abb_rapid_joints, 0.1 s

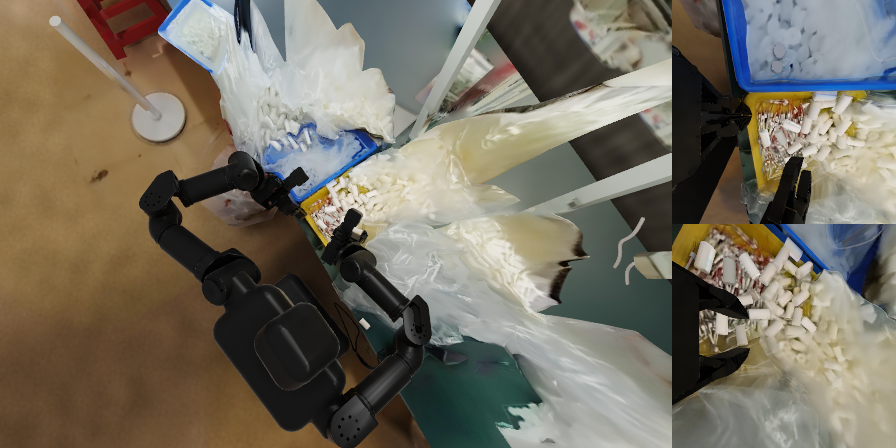R joints -74 -3 100 -95 -126 11 -79, 395 150 37, 50 9 -86, 33 -94 10, 53. L joints 48 71 40 -121 113 65 16, 279 317 39, 20 -44 -87, -12 -90 43, 0. Camera 212 46 1458, 10 12 -99, 77 -64 0
T_ROB_R: MoveAbsJ [-74.2,-2.9,99.6,-95.3,-126.4,10.8,-79.5], vmax, fine, tool0;
T_ROB_R: g_MoveTo 52.8;
T_ROB_L: MoveAbsJ [47.8,70.8,40.0,-121.2,112.7,64.9,16.1], vmax, fine, tool0;
T_ROB_L: g_MoveTo 0.0;

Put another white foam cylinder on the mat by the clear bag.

T_ROB_R: MoveAbsJ [-73.7,-2.9,100.1,-94.7,-125.9,10.5,-78.9], vmax, fine, tool0;
T_ROB_R: g_MoveTo 53.8;
